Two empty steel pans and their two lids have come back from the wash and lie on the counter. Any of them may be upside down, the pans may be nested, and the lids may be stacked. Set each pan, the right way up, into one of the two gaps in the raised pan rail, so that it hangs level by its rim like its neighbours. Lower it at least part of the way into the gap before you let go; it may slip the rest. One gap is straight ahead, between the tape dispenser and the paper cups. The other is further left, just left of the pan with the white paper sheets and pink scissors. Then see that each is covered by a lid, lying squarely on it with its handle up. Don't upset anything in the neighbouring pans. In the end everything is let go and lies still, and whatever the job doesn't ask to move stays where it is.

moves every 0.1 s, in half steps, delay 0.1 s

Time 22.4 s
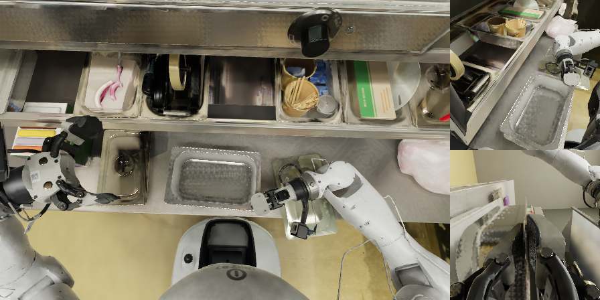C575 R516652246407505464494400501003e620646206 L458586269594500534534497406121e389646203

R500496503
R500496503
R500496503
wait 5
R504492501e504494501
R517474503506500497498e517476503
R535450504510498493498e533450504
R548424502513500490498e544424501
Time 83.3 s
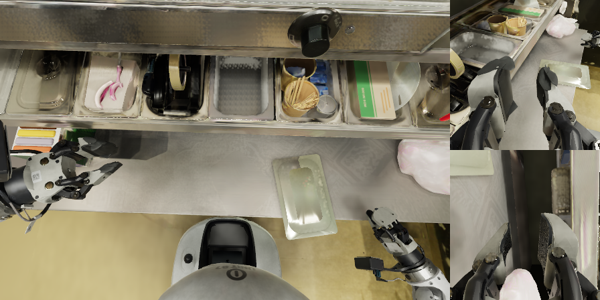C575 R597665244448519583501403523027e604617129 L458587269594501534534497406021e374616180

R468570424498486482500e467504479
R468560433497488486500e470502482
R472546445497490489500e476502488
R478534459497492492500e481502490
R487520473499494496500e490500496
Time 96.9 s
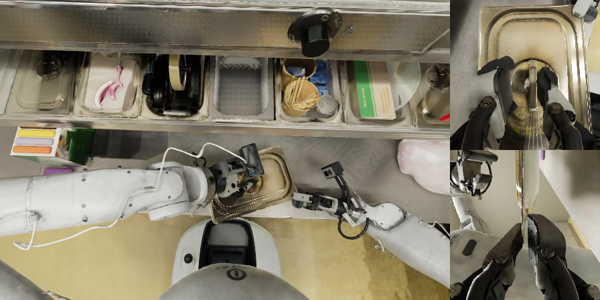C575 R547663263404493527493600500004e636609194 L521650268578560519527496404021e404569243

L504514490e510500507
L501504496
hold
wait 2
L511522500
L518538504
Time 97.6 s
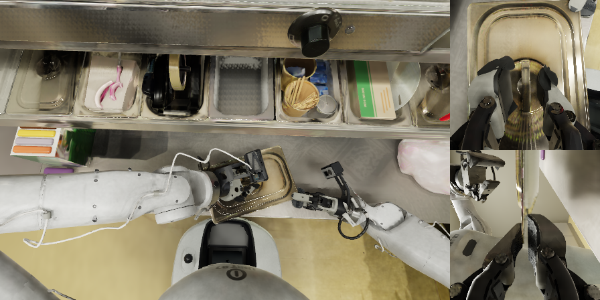C575 R547663263404493527493600500004e636609194 L522653267577561519526497403021e408570246

L518540504499502499500
L514532505
L511526505
L507522504
L504520501
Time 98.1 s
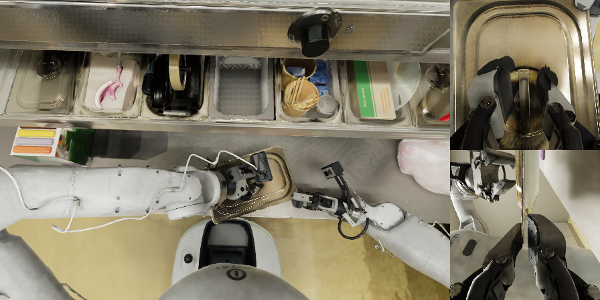C575 R547663263404493527493600500004e636609194 L526661268578561517525496403021e413573250

L501518501
L500514500
L500512503
L501512501
L500512503
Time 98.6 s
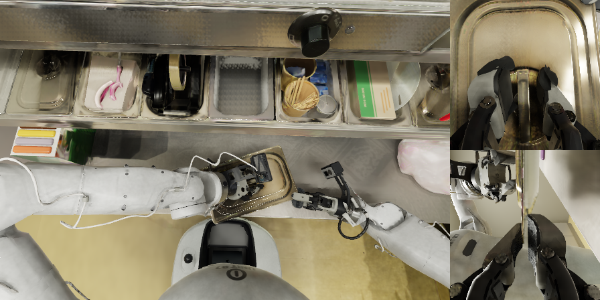C575 R547663263404493527493600500004e636609194 L526664268578561517525496403021e414575252

L499510501
L499508501500500500478
L497506500500500500478
L497504500499500501489
L499504499499500501491
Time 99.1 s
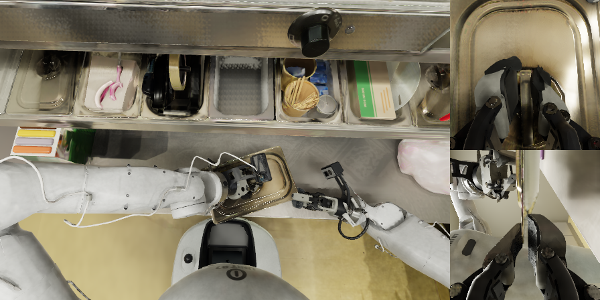C575 R547664263404493526493600500004e636609194 L526665268578560518525496403009e414576252

L499504499499500501491
L499502499500500500491
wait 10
R500498500500500500520
R500498500500500500520
R511502497500498500519
R522508491499498499507 L503496503
R528508494 L503496503
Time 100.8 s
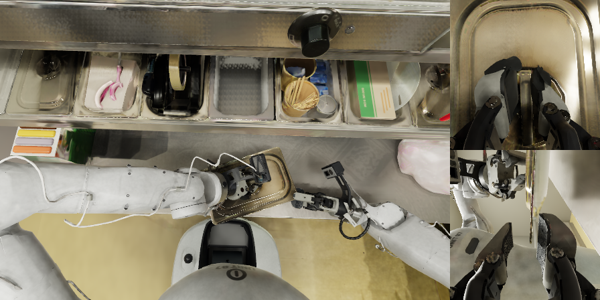C575 R548662262404491525491600501027e636609193 L526666268577561517525496403009e414576253

R524508495 L501496501
R521506498
R520504497
R520504497
R517504497
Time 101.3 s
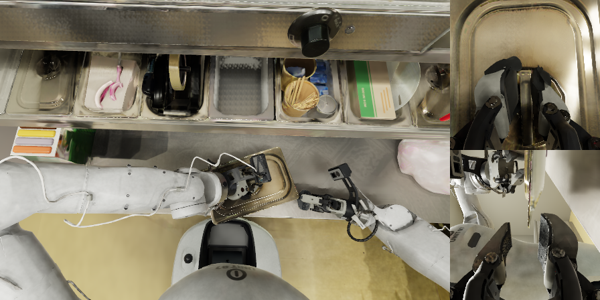C575 R553662261404492525491600501027e636610188 L526665268578561517525496403009e414576253

R517504497
R516504498
R516506498
R513506498
R511506497
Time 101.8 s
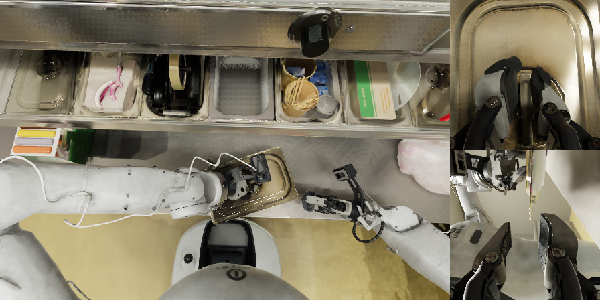C575 R555662260404492526492600501027e636611185 L526665268578560517525496403009e414576253

R511504497
R511506497
R513506498
R511506497
R511504497
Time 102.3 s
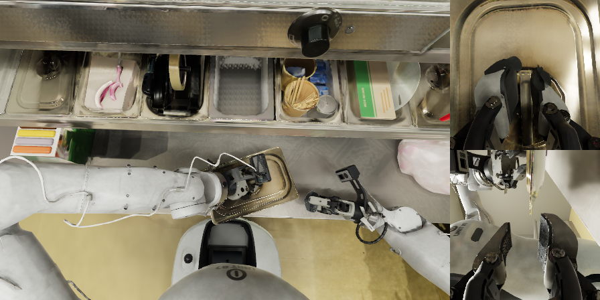C575 R557662260404492526492600501027e636612184 L526665268578560517525496403009e414576252

R511504497
R511504500
R511506500
R511506497
R508506497
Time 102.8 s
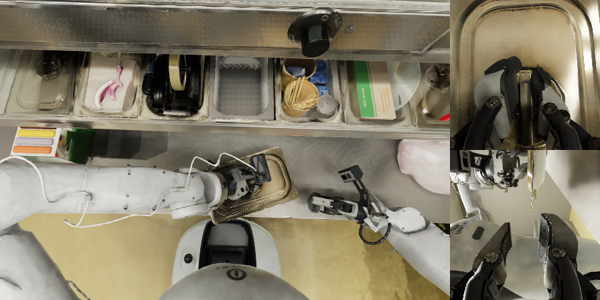C575 R559661259404492526492600501027e636612182 L526665268578560517525496403009e414576252

R504506499
R503506500
R503506500
R501504499
hold
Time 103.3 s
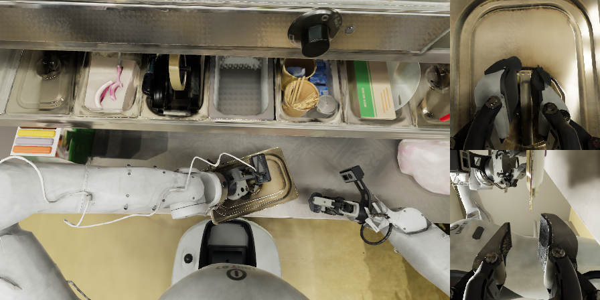C575 R560662259404492526492600500027e636613181 L526665268578560517525496403009e414576252

hold
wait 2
R500488503507500498500e498502493
R496456513525498497500e497510477
R495410523552498492500e492522459
R496370530575498486500e486536445
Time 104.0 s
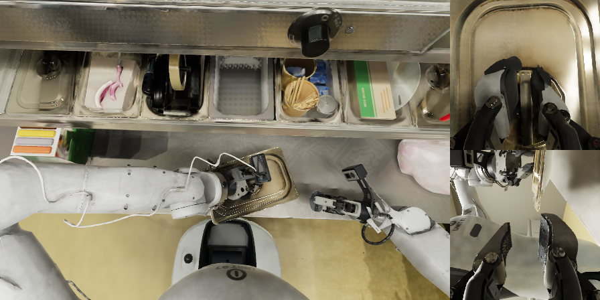C575 R559654261403492523496598517027e634616177 L526665268578560517525496403009e414576252

R500346528593502479500e479554441
R506338520604508470500e469572445
R513340513607514464500e461586454
R521350507604522464500e456592471
R527364501594528466500e453592488
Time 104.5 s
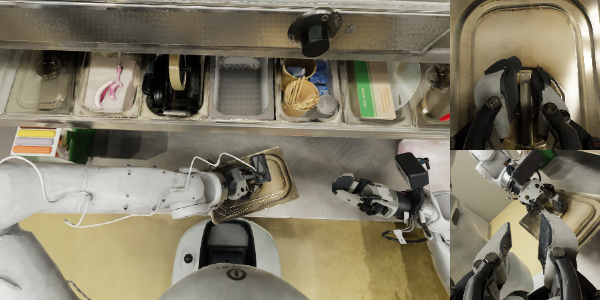C575 R561616263404501527524548584027e627631166 L526665268578560517525496403009e414576252

R530386495579530470500e455582501
R525412494560526478500e463564509
R517446494538516487500e476540510
R507474496517506494500e490518504
R501492499
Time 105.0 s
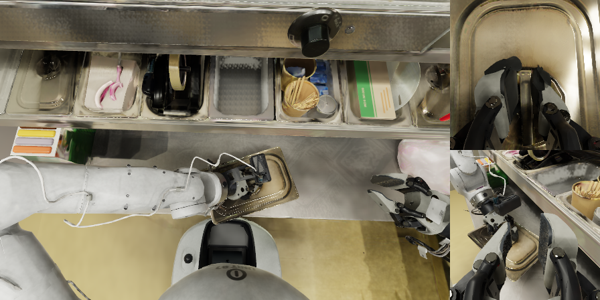C575 R566597262410501544544503590027e620645166 L526665268578560517525496403009e414575252

hold
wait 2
L491474494500500503491
L484446488
L476414482504500501491
L467402479504496501491
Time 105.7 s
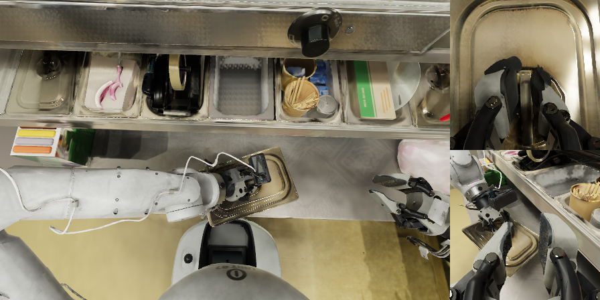C575 R566597262410501545545502589027e620646166 L523656266576562518526497403009e409571246

L464390482504494499491
L466388486504492499491
L463388498506486500491
L463388503508482500491
L462408528510474501491
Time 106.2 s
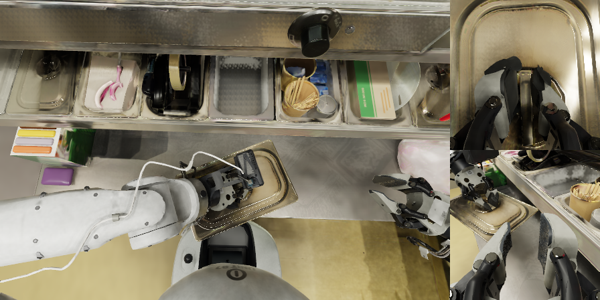C575 R566597261410501545545502590027e620646166 L513630263573562528536499407009e397562231

L463430547510468504491
L466456556506464506491
L471466558506462506491
L477480553504464507491
L482482547507464507491
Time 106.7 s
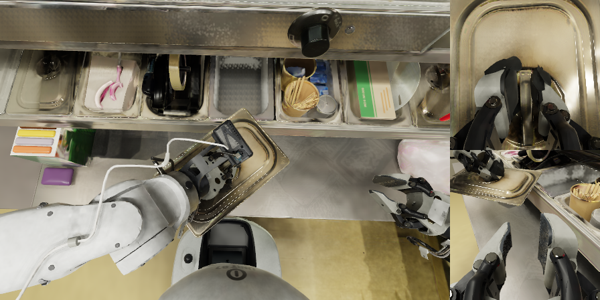C575 R566597261410501545545502590027e620646166 L505619277557562553564507423009e397556224

L485486544507464507491
L491486541507466507491
L495488543507466507491
L499490541507464507491
L508496547506464506491e588458518
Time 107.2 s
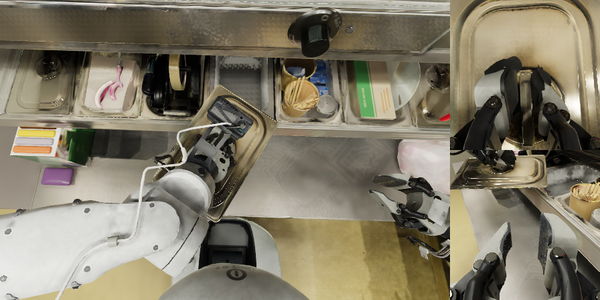C575 R566597261410501545545502590027e620646166 L502615289532561573585515450009e410549228

L518500551504466504491e602456512
L518498565504466504491
L521502570503468503491
L516502555501476501491e590476496
L514500558501480499491e572488497
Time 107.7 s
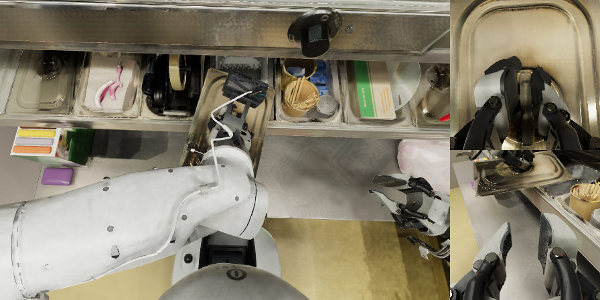C575 R566597261410501545545502590027e620646166 L506617303509561579595517475009e432542232

L514496569499480496491
L514500578497478494491
L509504548497486497491
L508508547499492496491e544500498
L508508561498492490491e548502499
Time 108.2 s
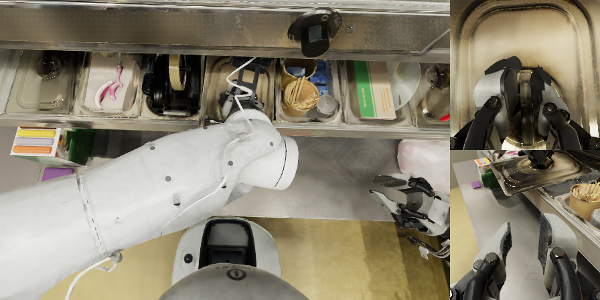C575 R566597261410501545545502590027e620646166 L511617317502562578598512487009e445543234

L503498575503490491491
L501500554501492493491
L502514538498496493491
L503518534498500490491e524506501
L501518534500500492491e527502498
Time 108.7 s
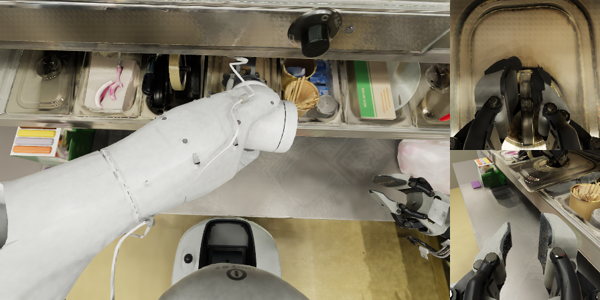C575 R566597261410501545545502590027e620646166 L512618329505562578600503491009e451545236

L495508531503498497491
L499504527501498496491
L502512518500500494491
L500510514
L499508513499500496491e514500497
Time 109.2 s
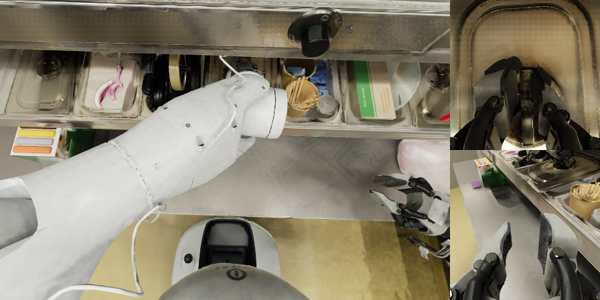C575 R566597261410501545545502590027e620646166 L513620335507561579600500492009e454546237

L499506513e515500495
L497502514
L500502514500500497491
L500506508
L497506506
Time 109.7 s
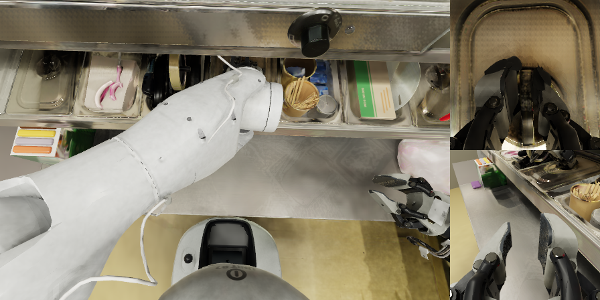C575 R566597261410501545545502590027e620646166 L513621337509561579600497491009e456547238

L497502503
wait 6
L496504524502498507491
L495508543503498514491
L496508538504498513491
L499514521
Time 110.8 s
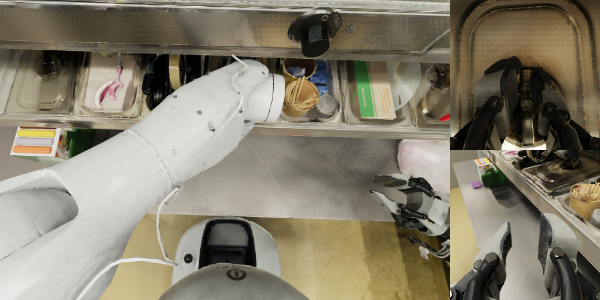C575 R566597261410501545545502590027e620646166 L512622343504560580600504492009e459550240

L500522511
L501520504
L503512500
L507506493499500499491
L511508488497500497491
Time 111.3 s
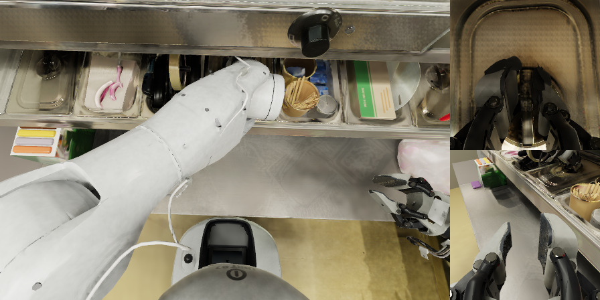C575 R566597261410501545545502590027e620646166 L512625345503560580600504493009e460552242

L511506488
L506508494497502497491
L503512497496500493491
L500512497496500493491
L500510500
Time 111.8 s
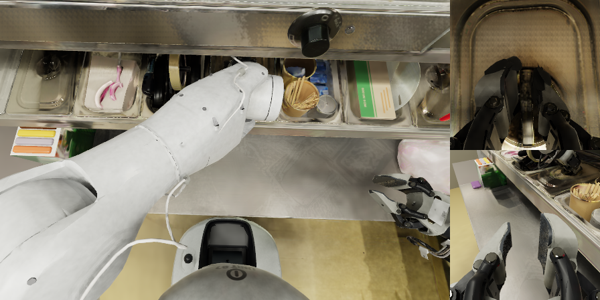C575 R566597261410501545545502590027e620646166 L513627344506562578600500493009e459552242

L499510501497500497491
L499512501496500496491
L499510501e487506510
L500510497e490506507
L500510494
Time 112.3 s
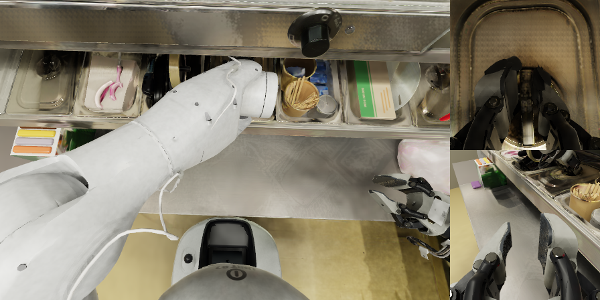C575 R566597261410501545545502590027e620646166 L513627345508562578600498492009e458553243

L500510494
L500510494
L501508496
L501508496
L501508496
L501502496499500499514
L501496496499500499511
L501480493503500500511
L500460492508500500500
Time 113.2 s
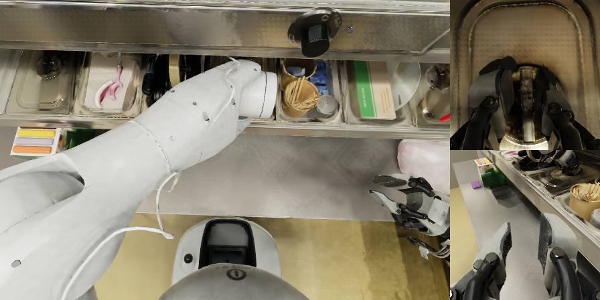C575 R566597261410501545545502590027e620646166 L512627343507563577600497492020e456552243

L501448479511500500500
L499448466511500500500
L495460448516508498505
L486470437518516495505
L488486452511514497500
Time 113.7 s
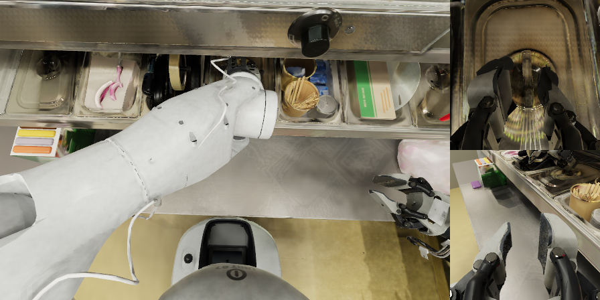C575 R566597261410501545545502590027e620646166 L511619334512553584599497487025e450545237

L491490461508510497509
L491488461513512496509e468478472
L488488452513514496515e463478470
L482486452514512497511
L482484452514512497515
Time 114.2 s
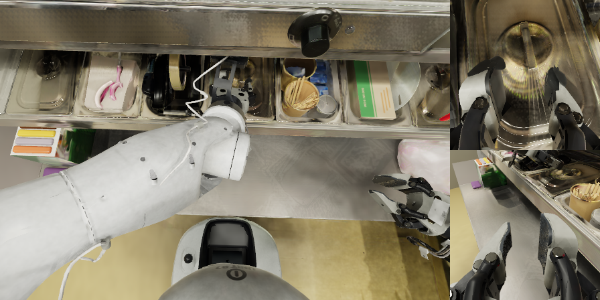C575 R566597261410501545545502590027e620646166 L508617322523545586597496476042e440540230

L484486451514512497510
L481480451514514497513
L481478451513514496509
L487482471510508496506
L478462465513510496500
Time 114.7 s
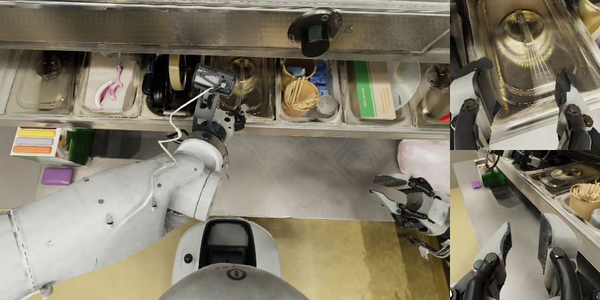C575 R566597261410501545545502590027e620646166 L504614311534535587594495466059e429538223

L465434450520516494500
L473446465514510494500
L488478489506502497500
L499492501
L500494503
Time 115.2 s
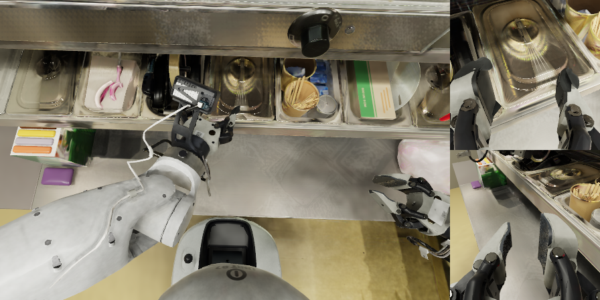C575 R566597261410501545545502590027e620646166 L500607304540528587591496459059e420536216

L500494503
L501494501
L501494501
L500496500
hold
